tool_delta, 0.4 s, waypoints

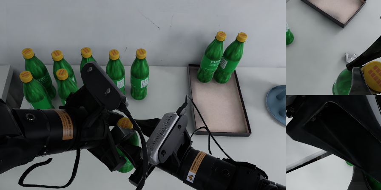R -16 417 195, -83 23 51, 52 0 85, 38. L -18 385 191, 57 72 40, 59 -1 -81, 28. Camera 721, 4 83 56, 100 -5 0

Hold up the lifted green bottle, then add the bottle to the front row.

R490500502499496500462 L510500500500505500472
